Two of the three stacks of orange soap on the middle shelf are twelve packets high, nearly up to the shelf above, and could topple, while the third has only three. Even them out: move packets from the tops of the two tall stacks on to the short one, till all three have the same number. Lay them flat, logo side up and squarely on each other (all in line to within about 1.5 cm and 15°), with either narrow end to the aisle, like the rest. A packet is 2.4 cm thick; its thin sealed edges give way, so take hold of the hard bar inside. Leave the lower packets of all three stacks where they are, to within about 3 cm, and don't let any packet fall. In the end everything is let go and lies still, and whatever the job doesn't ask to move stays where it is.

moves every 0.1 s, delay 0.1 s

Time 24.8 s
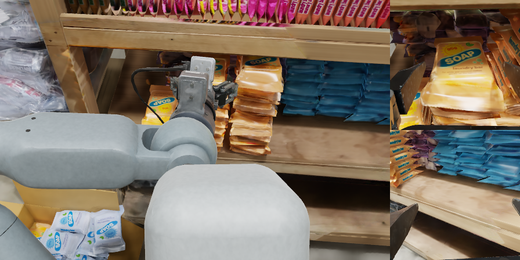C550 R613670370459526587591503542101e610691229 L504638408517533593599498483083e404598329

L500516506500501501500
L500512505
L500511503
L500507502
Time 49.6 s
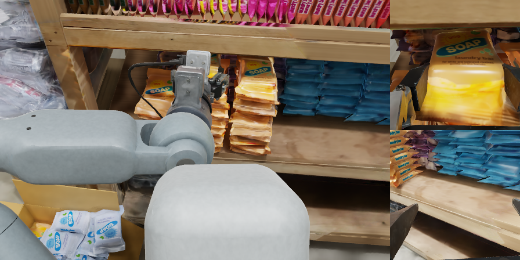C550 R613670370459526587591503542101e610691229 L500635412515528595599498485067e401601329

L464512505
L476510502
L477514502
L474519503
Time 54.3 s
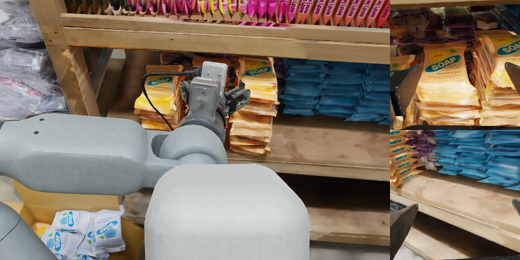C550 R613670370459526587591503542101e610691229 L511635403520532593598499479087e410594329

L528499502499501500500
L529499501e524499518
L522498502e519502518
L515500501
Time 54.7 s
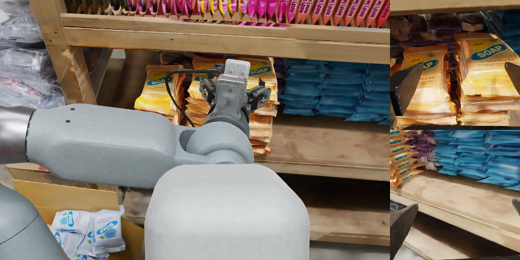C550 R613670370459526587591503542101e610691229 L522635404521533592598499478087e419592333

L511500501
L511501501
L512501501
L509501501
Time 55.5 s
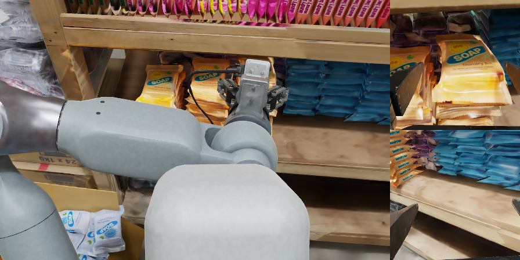C550 R613670370459526587591503542101e610691229 L529636405521533592598499478087e426592339

L506500500
L504501500
L502500500
hold
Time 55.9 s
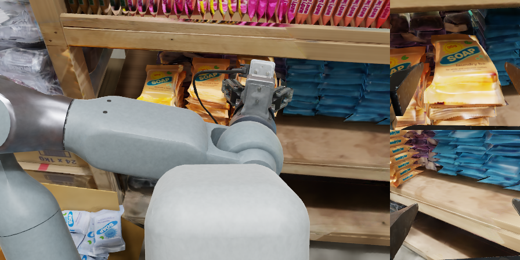C550 R613670370459526587591503542101e610691229 L530636405521533592598499478087e428592339

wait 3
L501506504500498500500
L502513509501495499500
L501517511501494500500
L500515509501495501500
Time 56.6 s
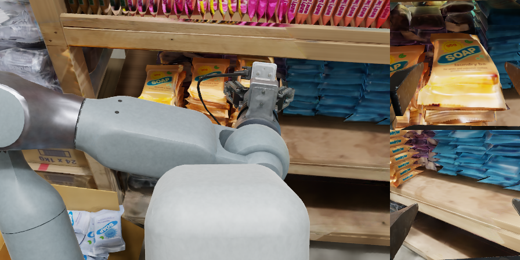C550 R613670370459526587591503542101e610691229 L531640407516531594599498483087e433591341

L499509507501496500500
L499507506501496500500
L500507506501497500500
L500505503
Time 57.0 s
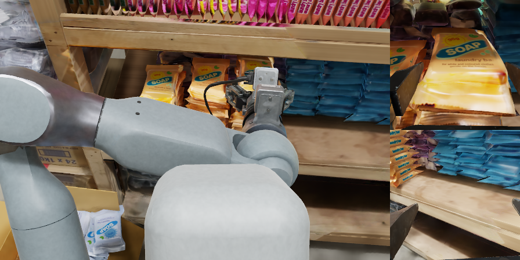C550 R613670370459526587591503542101e610691229 L531643410512530595599499488087e438591342

L498502502500499500462
L499501501500499500462
L499501501500500500472
L499501501500500500484
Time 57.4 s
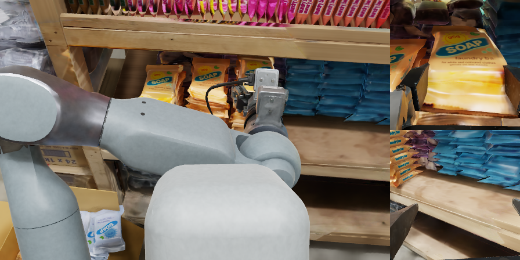C550 R613670370459526587591503542101e610691229 L531643410511530595599499489067e439591343

L499501501500500500484
L500501501500500500484
L500495500
L500489500
L500489500
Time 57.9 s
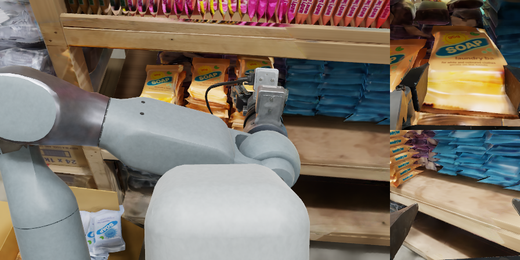C550 R613670370459526587591503542101e610691229 L531643410511530595599499489067e439591342

L501492500
L501496499
L501496499
L501496499
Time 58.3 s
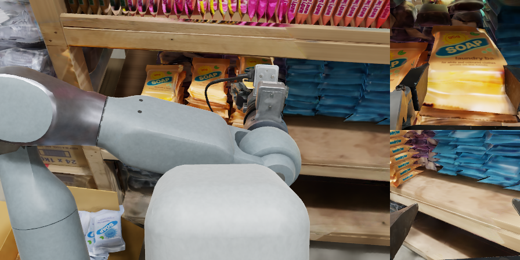C550 R613670370459526587591503542101e610691229 L531641410511530595599499489067e438591342

L500497500
hold
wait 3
L488498501
L476496502
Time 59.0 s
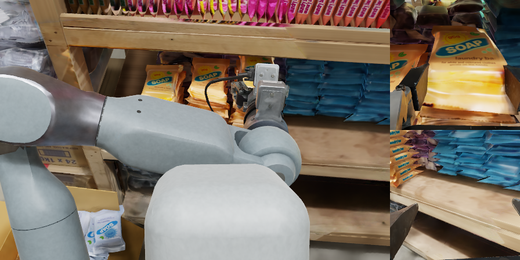C550 R613670370459526587591503542101e610691229 L529640410511530595599498489067e435591341

L468498503
L465501503
L463501503499501501490
L475501501
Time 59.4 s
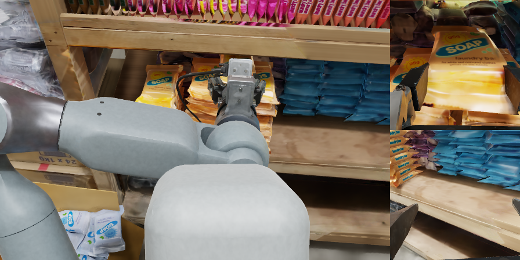C550 R613670370459526587591503542101e610691229 L516638412512530595599498488067e422593338

L475502501e474503486
L469503502e468506483
L461502504
L474503502
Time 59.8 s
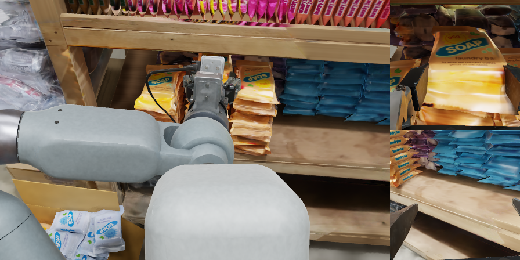C550 R613670370459526587591503542101e610691229 L503638412512530595599498488067e408597332

L474503501
L468503502500501500490
L462504503
L474505502
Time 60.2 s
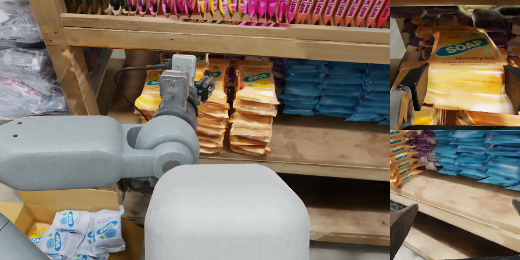C550 R613670370459526587591503542101e610691229 L491638413513530595599498487067e396604326

L477508501500501501490
L475510502
L474512502
L484509500
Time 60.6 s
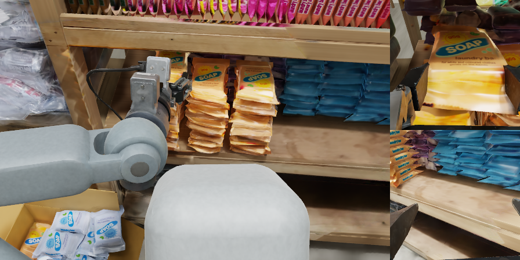C550 R613670370459526587591503542101e610691229 L481640414514529595599499486067e386611321

L490511500
L493513500
L493515500
L495512500
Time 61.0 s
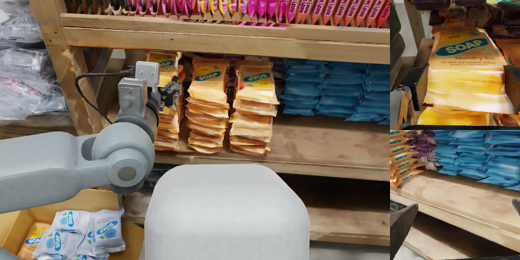C550 R613670370459526587591503542101e610691229 L478643414513529595599499486067e382615319

L498510500
L500510500
L500510500
L500510499e499500497
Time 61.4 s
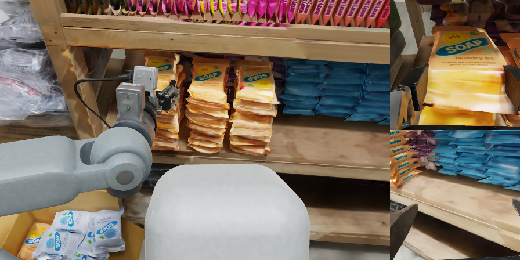C550 R613670370459526587591503542101e610691229 L477646414513529595599499486067e382616319

L500509499e499499497
L500508500
L501505500
L501504499499501500522
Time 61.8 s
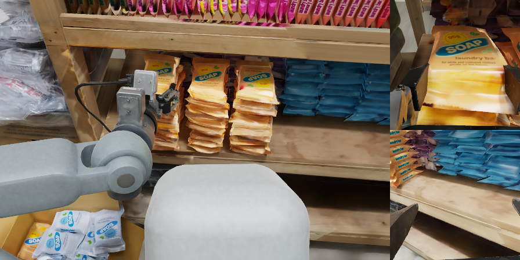C550 R613670370459526587591503542101e610691229 L477648414513529595599499486067e382616318

L500504499499501500522
L499504500499500500518
L500504500500500500506
L500504499
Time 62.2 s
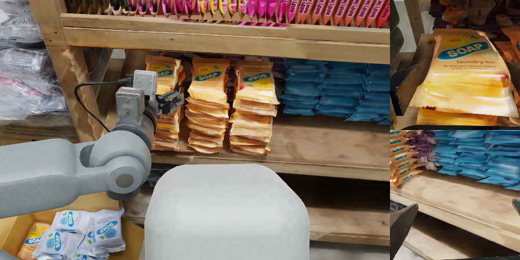C550 R613670370459526587591503542101e610691229 L477648414514529595599499486087e381617318

L500504499
hold
hold
hold
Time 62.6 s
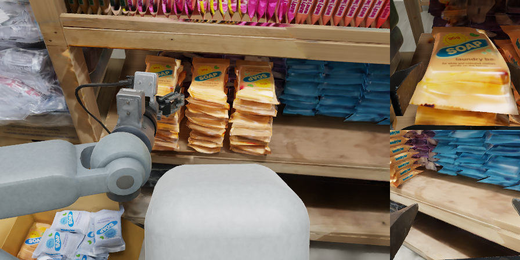C550 R613670370459526587591503542101e610691229 L477649414514529595599498486087e381617317

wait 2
L499492492499502500500
L499484484498503500500
L499478477499504500500
L498484476499505501500
L498488479500504500500
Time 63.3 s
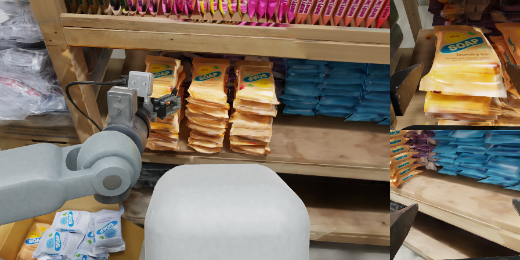C550 R613670370459526587591503542101e610691229 L476645406518534592598499481087e377620312

L500491487500503500500
L501495489
L500497489500502500500
L500498488499503500500
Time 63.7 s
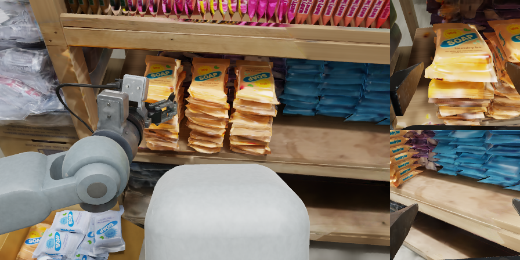C550 R613670370459526587591503542101e610691229 L475644401521535591598498478087e375623307

L501497490
L501496493
L501497494500501501500
L500498494
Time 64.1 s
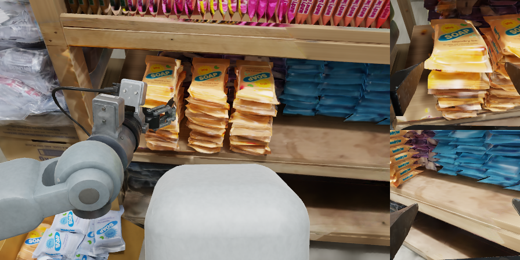C550 R613670370459526587591503542101e610691229 L476644398523537590597498476087e373625305

L500497494501501500500e496508498
L500498493500502500500e496508498
L501499495
L501498498
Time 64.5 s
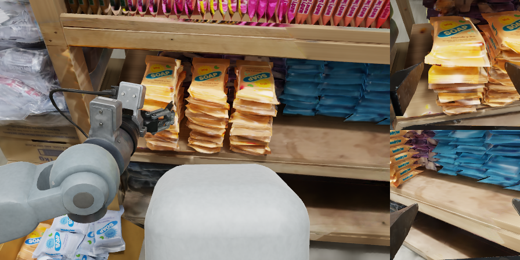C550 R613670370459526587591503542101e610691229 L475644396524537590597498475087e372626305

L501497499
L501497500
L501498500
L501498499
L500498499
hold
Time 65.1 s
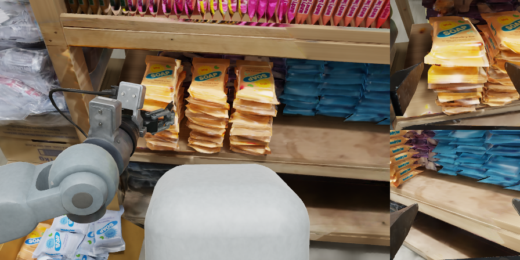C550 R613670370459526587591503542101e610691229 L475643396524537590597498474087e372627304

hold
hold
hold
hold
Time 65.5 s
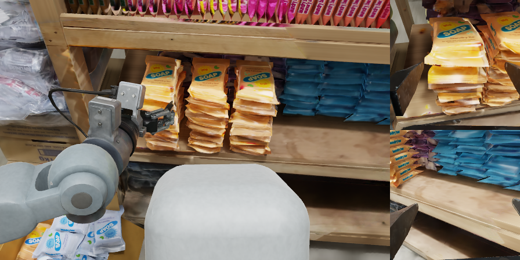C550 R613670370459526587591503542101e610691229 L475643396524537590597498474087e372627304

hold
hold
hold
hold
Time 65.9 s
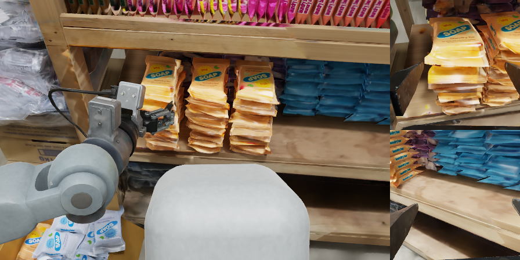C550 R613670370459526587591503542101e610691229 L475643396524537590597498474087e372627304

hold
hold
hold
hold
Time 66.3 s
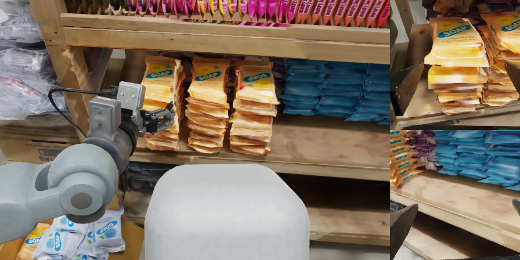C550 R613670370459526587591503542101e610691229 L475643396524537590597498474087e372627304

done
